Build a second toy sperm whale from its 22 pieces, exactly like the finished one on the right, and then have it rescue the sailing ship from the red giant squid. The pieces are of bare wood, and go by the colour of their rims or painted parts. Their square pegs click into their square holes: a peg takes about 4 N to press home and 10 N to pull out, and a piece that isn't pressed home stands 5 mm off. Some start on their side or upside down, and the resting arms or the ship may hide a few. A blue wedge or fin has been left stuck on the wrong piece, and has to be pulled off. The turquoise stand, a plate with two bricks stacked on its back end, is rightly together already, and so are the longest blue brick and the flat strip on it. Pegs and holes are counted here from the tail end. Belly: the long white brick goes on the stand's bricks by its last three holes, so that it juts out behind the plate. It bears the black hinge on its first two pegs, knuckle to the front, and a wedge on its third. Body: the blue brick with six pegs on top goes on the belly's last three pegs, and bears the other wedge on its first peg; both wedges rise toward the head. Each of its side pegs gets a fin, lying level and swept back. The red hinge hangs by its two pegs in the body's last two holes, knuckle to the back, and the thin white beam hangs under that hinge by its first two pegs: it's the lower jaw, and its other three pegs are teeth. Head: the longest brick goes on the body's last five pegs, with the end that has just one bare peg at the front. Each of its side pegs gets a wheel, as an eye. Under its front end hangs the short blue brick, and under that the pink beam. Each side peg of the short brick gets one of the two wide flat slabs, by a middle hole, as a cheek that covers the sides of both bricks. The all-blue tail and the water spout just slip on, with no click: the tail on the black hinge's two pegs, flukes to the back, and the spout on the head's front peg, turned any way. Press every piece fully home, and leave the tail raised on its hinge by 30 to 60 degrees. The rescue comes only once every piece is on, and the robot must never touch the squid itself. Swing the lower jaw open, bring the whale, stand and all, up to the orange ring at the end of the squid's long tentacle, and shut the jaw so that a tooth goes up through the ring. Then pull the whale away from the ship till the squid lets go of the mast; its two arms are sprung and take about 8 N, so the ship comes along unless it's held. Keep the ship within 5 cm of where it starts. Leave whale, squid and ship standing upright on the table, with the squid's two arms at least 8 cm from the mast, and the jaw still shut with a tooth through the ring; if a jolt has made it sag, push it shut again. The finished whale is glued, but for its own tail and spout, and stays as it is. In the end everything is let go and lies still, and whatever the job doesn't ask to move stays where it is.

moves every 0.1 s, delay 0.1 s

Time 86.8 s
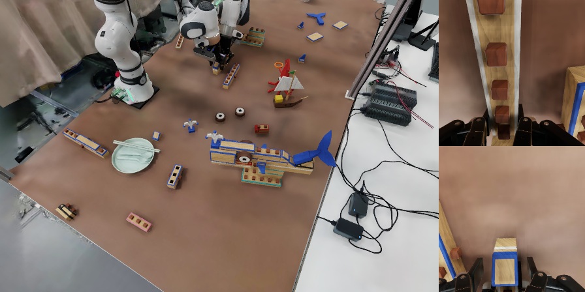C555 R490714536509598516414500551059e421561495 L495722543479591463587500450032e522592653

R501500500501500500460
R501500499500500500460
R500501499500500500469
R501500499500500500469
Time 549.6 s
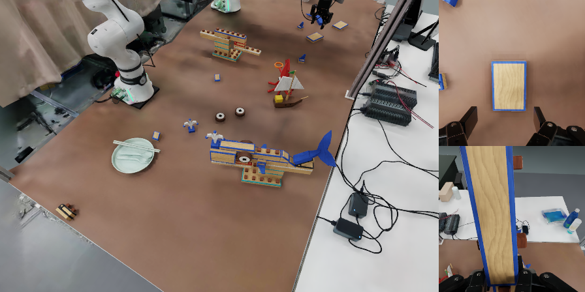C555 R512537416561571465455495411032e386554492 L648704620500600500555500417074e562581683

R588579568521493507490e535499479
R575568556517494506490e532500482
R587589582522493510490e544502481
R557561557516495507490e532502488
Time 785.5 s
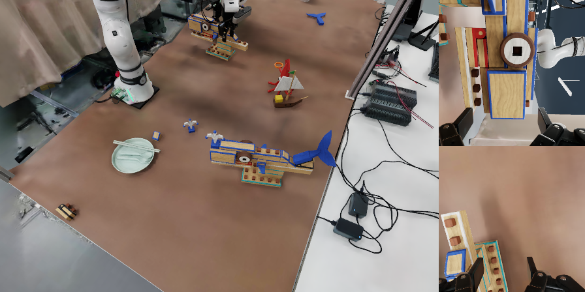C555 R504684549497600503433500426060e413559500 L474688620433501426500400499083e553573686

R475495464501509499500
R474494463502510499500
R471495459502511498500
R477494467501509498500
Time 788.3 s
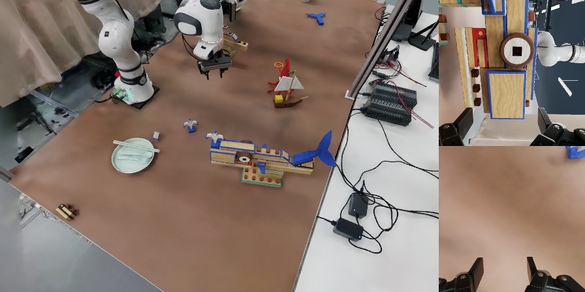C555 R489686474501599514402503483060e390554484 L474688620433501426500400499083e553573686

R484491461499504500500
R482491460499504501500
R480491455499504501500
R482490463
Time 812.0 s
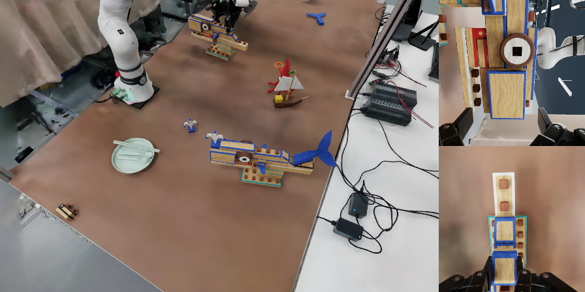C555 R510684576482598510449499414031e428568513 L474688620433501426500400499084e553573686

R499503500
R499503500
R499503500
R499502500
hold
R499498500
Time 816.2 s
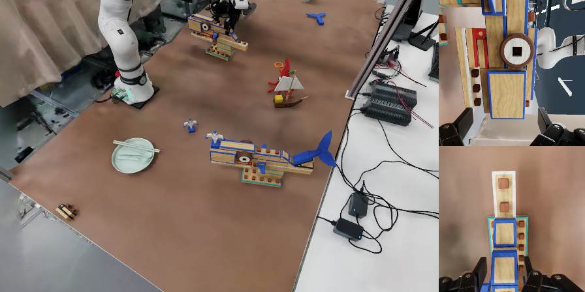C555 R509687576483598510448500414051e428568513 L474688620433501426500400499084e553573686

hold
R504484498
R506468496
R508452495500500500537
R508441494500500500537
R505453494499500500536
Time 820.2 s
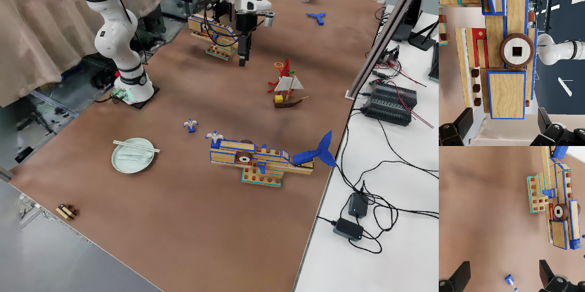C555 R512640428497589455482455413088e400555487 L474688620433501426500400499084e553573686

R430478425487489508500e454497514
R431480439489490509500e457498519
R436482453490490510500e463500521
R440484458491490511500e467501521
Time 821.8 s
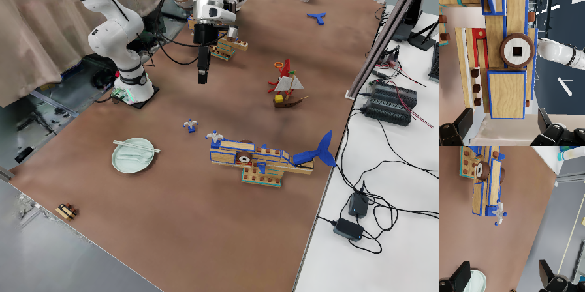C555 R482630399491578438501438421088e384555493 L474688620433501426500400499084e553573686

R502501498
R503501498
R503501498
R503501498
R503500498
R503500498
R503500498
R503500498
R503500498
R503500498
R502501498
R502501499
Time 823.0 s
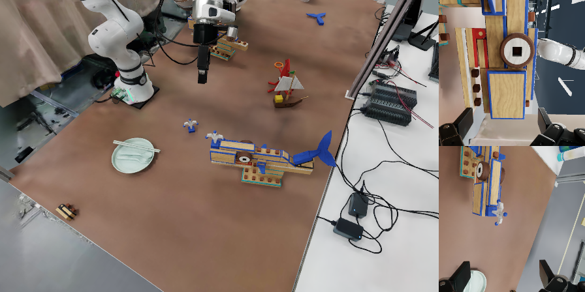C555 R483630399491578438501438421088e384555493 L474688620433501426500400499084e553573686

hold
hold
hold
hold
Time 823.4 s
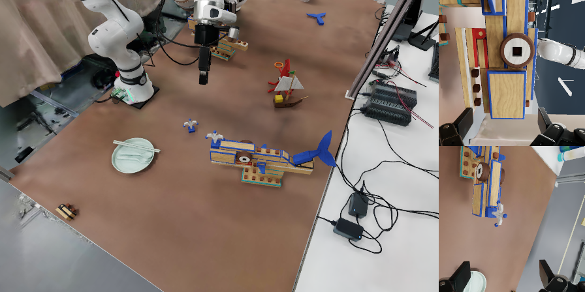C555 R483630398491578439501438421088e385555493 L474688620433501426500400499084e553573686

R497500497e500500500
R492502485498500502500e503500498
R485504466496499505500e509499495
R476507445493498510500e516499490
R466513425492496514500e522499484
R456519411491495517500e527500476
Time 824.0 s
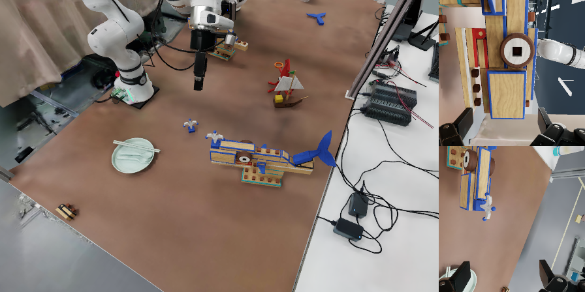C555 R477631386485574434506434425088e388554491 L474688620433501426500400499084e553573686

R445525402492493521500e529501469
R433531398494491524500e528503462
R421538400497490527500e525505456
R410546405500488528500e520508450
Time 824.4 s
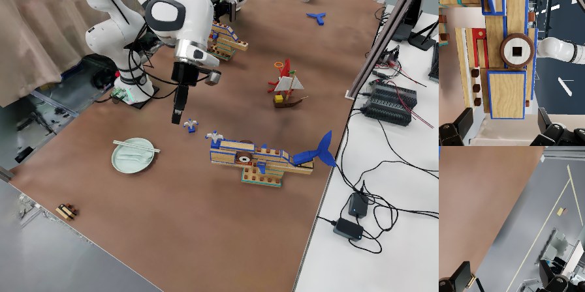C555 R453641351472562426531433432088e396555480 L474688620433501426500400499084e553573686

R400554415504487529500e514511446
R393563427508485529500e506513444
R387570442512484529500e498516443
R385576459515484527500e489518444
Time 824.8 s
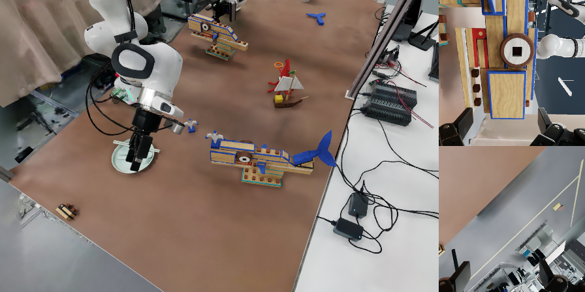C555 R417659328463556426558452434088e397559464 L474688620433501426500400499084e553573686

R385581476518484524500e480520446
R391583492521484520500e474521450
R401580506522484517500e471521457
R414574516521485513500e470520464
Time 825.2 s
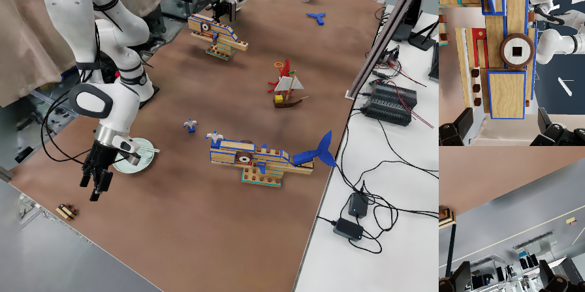C555 R383681325459561432573478435088e392564452 L474688620433501426500400499084e553573686

R428565523519486510500e470518471
R442555526516488507500e473516478
R459542524513490505500e478512485
R477528517509492502500e486508491
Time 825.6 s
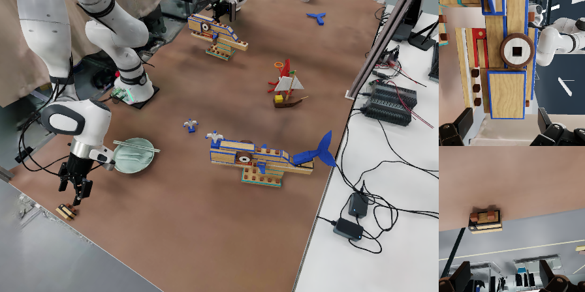C555 R358701332459569440581498441088e384569443 L474688620433501426500400499084e553573686

R495514509505494501500e493504496
R505504503502495500500
R509500501501496499500
R509499501501497499500
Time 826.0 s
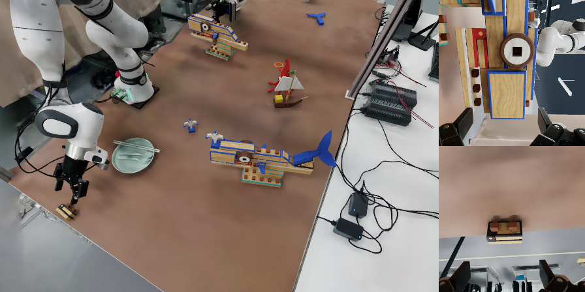C555 R356703333459570441582500443088e381571441 L474688620433501426500400499084e553573686

R508499502501497499500
R507500502
R506499503
R504499502
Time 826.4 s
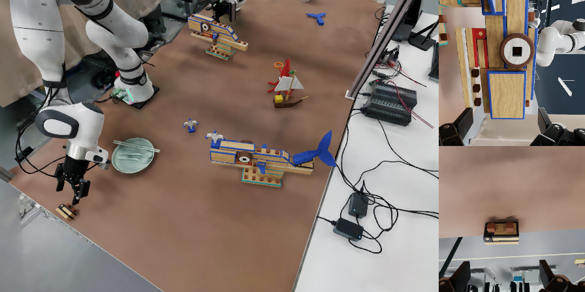C555 R358704333461571441584500445088e381571441 L474688620433501426500400499084e553573686

R501498502
R500498502
R499498502
R500498502
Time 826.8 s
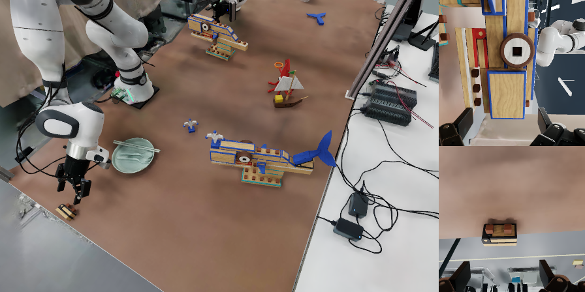C555 R358704333461571441584500445088e381571441 L474688620433501426500400499084e553573686

R500498502
R500498501
R500498501
R500498501
R500498501
R500498501
R500498502
R500498502
R500499502
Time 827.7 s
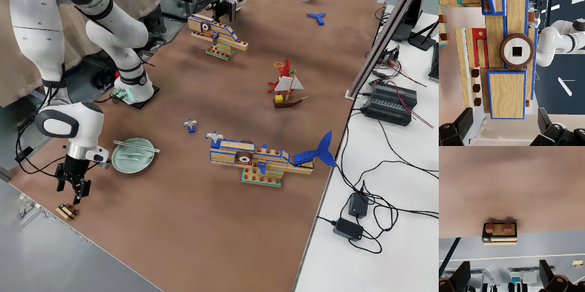C555 R358703333461571441584500446088e381571441 L474688620433501426500400499084e553573686

R500500502
R500501502
R500501502
hold
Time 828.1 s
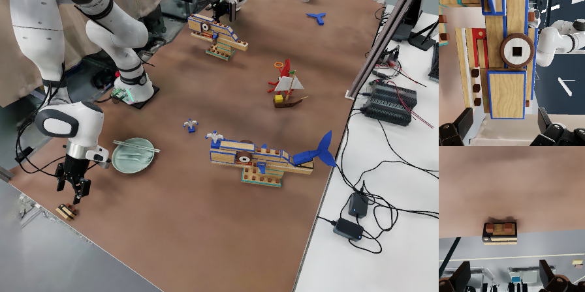C555 R358703334461571441584500446088e381570441 L474688620433501426500400499084e553573686

hold
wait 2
R495509499
R491519497
R487529496
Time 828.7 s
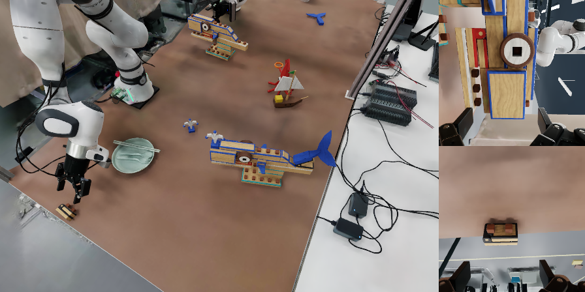C555 R357704334462571441584501446088e380571441 L474688620433501426500400499084e553573686

R485538494
R486542487
R487540479
R490534476
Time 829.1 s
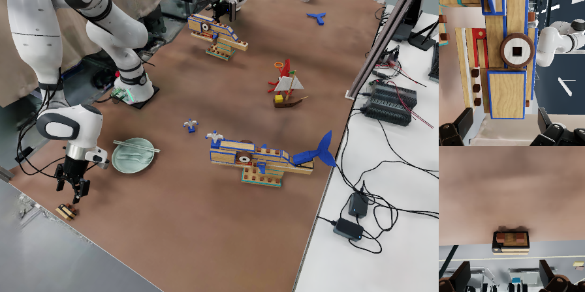C555 R352711335461571441584502446088e378574437 L474688620433501426500400499084e553573686

R492530475
R494526476
R495523478
R495521480
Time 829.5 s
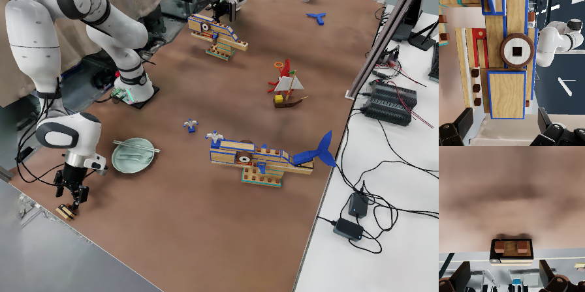C555 R351715331461571441584502446088e377578433 L474688620433501426500400499084e553573686

R496518483
R496518484
R497519485
R497519485
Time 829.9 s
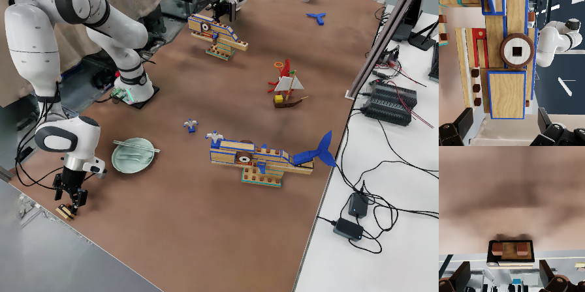C555 R349717330461571441584502446088e376580431 L474688620433501426500400499084e553573686

R498519486
R498518486
R499517488
R500515489
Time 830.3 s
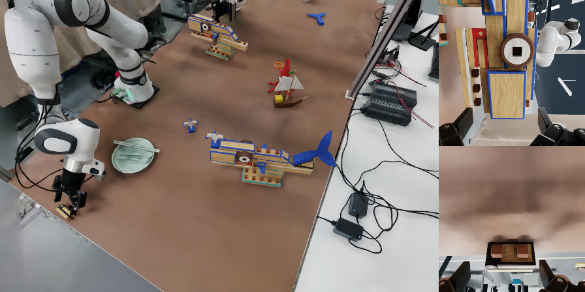C555 R349718329461571441584502446088e376581431 L474688620433501426500400499084e553573686

R500514489
R500514490
R500514490
R500513491
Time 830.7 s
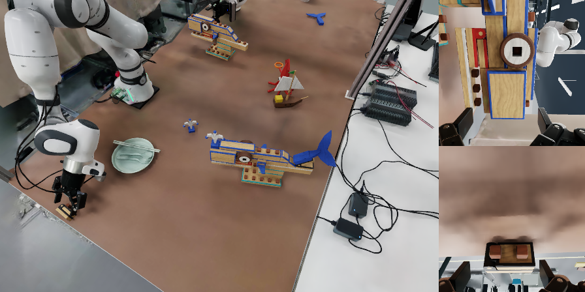C555 R349720327461571441584501445088e375583429 L474688620433501426500400499084e553573686

R500511494
R500506496
hold
R500497500
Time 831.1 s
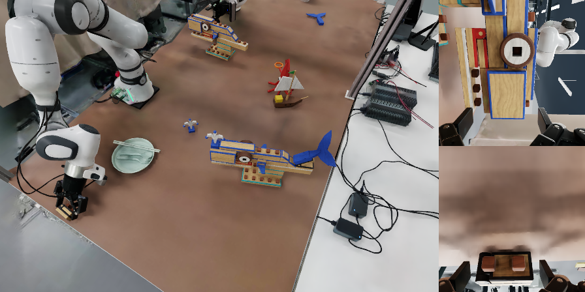C555 R349723326461571441584500445088e375585427 L474688620433501426500400499084e553573686

R500495502
R500496502
R501496503
R501496503
R501496503
R501496503
R501496503
R500496503
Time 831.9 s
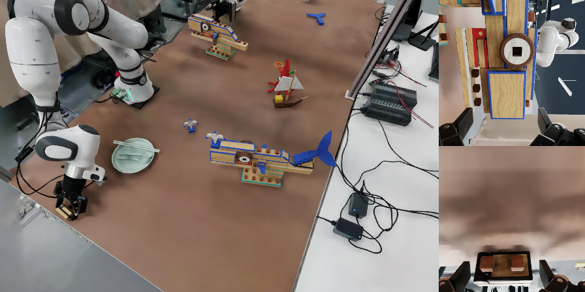C555 R349722325461571441584500445088e375585427 L474688620433501426500400499084e553573686

R500498503
R500499504
R500500504
R500500503
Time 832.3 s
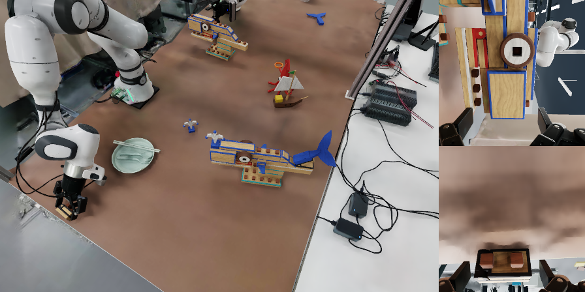C555 R349722326462571441584500445088e375585428 L474688620433501426500400499084e553573686

hold
hold
hold
hold
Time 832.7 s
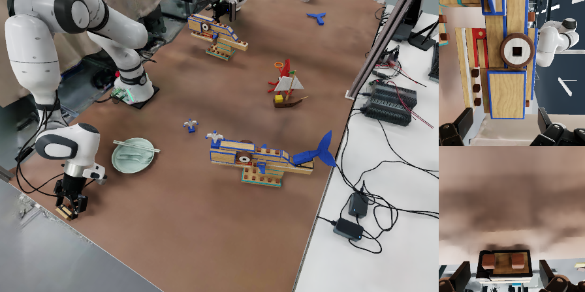C555 R349722326462571441584500445088e375584428 L474688620433501426500400499084e553573686

R499500499500501501460
R499500499500501501460
R499500499500501501460
R499500499500501500460
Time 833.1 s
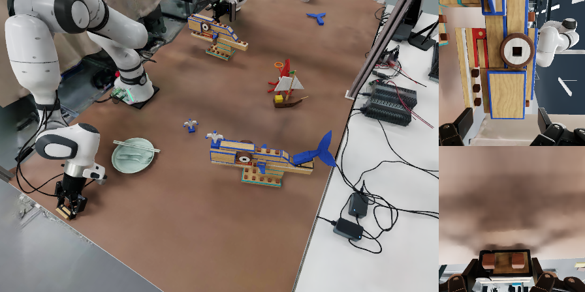C555 R349722326461571441584500445064e375584428 L474688620433501426500400499084e553573686

R499501499500501500460
R500501500500500500460
R500501500500500500460
R500501500
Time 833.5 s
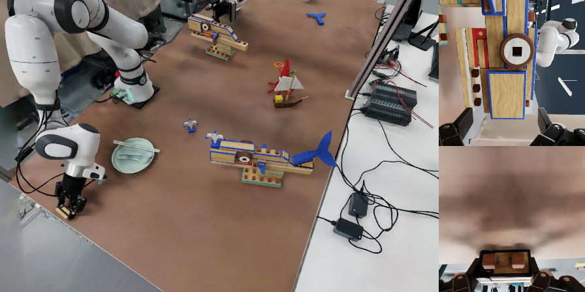C555 R349721326461571441584500445064e375583429 L474688620433501426500400499084e553573686

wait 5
R500480500501500500490
R500460500502500499490
R501446500507500495490
R503445503510499493490
R503452503509498493490
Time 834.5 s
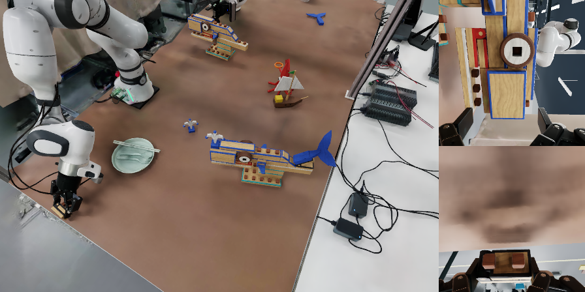C555 R348709325463577447582500443064e377579432 L474688620433501426500400499084e553573686

R504465504509498494490
R505478506509498494490
R506482505510498493490
R507484505509497493490
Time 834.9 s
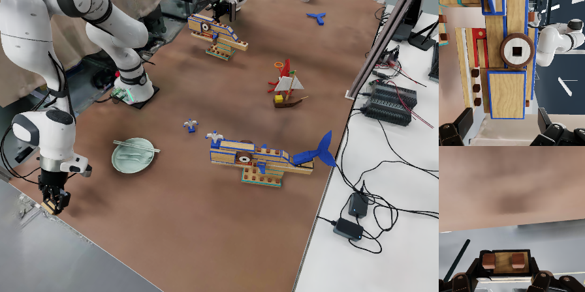C555 R348703325467583454582501443064e377574437 L474688620433501426500400499084e553573686

R505477505512497491490
R502471505514498490490
R502464504517497488490
R502460502517497487490
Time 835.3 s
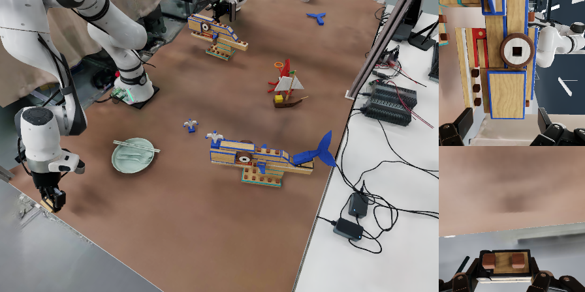C555 R349698328477592468582501443064e373572442 L474688620433501426500400499084e553573686

R501468497511497491490
R499479492505498495490
R499491490
R500497490
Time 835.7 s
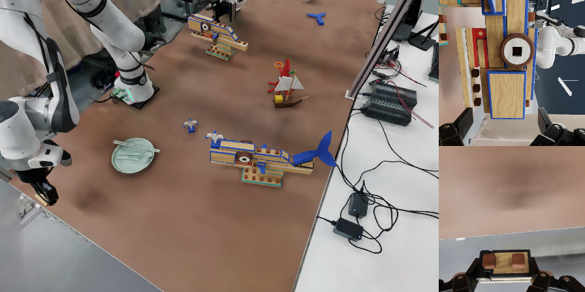C555 R350691330483596478583502444064e371569446 L474688620433501426500400499084e553573686

R499497490
R499497489
R498497489
R498498491
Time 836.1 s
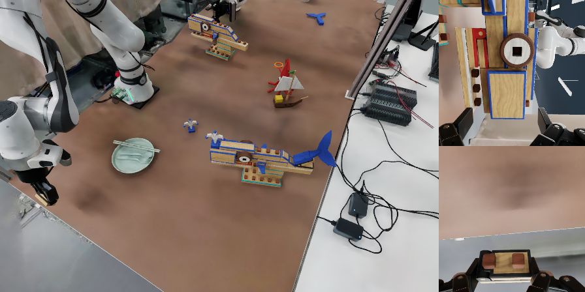C555 R350690329484596477583501445064e371569446 L474688620433501426500400499084e553573686

R499501493
R500502496
R500503498
hold
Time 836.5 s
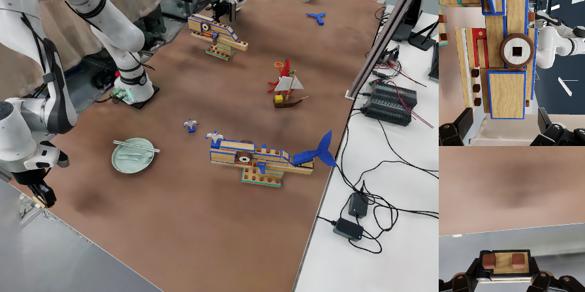C555 R349690327485596477584500445064e370570445 L474688620433501426500400499084e553573686

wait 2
R500498501
R500498501
R500498501
R500499501
R500499502
R500499502
R500499502
R500499502
R500499502
R500499502
R500499502
R503501502500501499490e502499500
R512506503502503497490e503502496
R526515504506507492490e504505491
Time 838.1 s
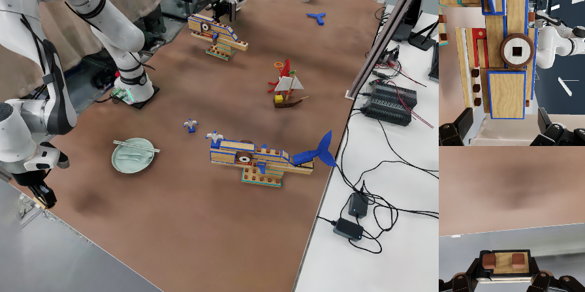C555 R350691327486597478583499444064e370571444 L474688620433501426500400499084e553573686

R545525506510510487490e507510483
R565534506513512482490e510516475
R582541505516514479490e512522467
R596545506520515476490e515528461
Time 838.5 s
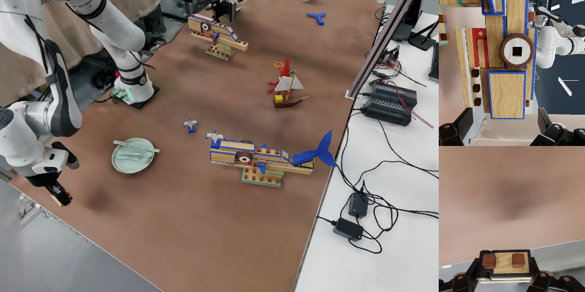C555 R367697332500600491576494436064e373572441 L474688620433501426500400499084e553573686

R608545509522516474490e518532457
R617541512524515473490e522535456
R622534515526514474490e526537457
R623526518526513475490e529537460
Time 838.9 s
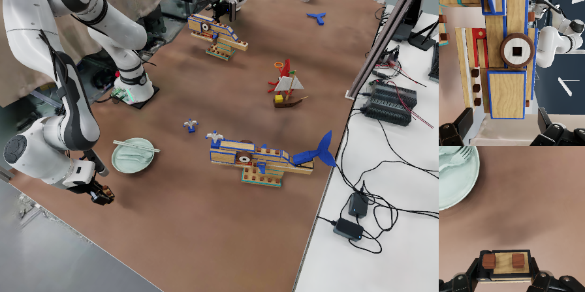C555 R408707342533593517564491424064e380579432 L474688620433501426500400499084e553573686

R618518518525511477490e530536464
R607511517523509479490e530534469
R590507514520507482490e527531474
R569505510517506486490e523527479
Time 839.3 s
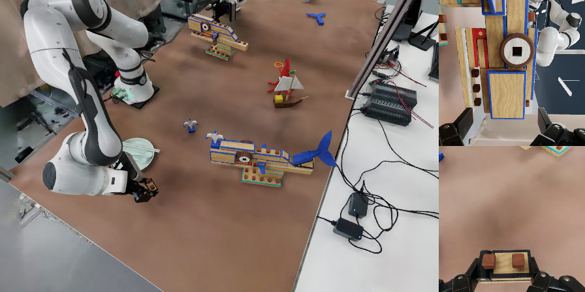C555 R440708350553578533558495419064e387585425 L474688620433501426500400499084e553573686

R544505503512505492490e516522484
R520507498508504497490e510516489
R505508494505504500490
R498509494503504502490
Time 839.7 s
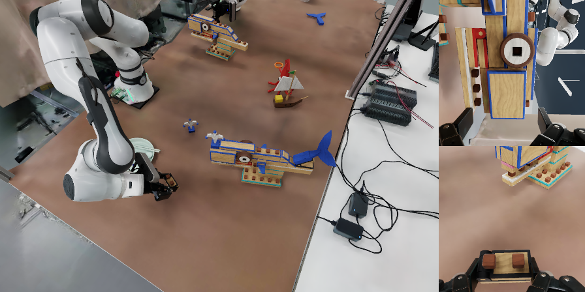C555 R451707352560570538556497418064e391589422 L474688620433501426500400499084e553573686

R497510494503503502490
R498510495503503502490
R499510495503503502490
R499510495502503502490
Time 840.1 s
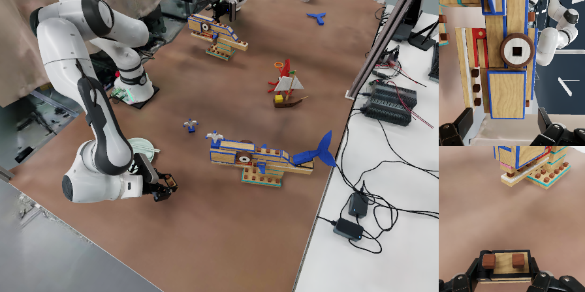C555 R450708351560570538555498416064e391590422 L474688620433501426500400499084e553573686

R500508497
R501504498
hold
hold
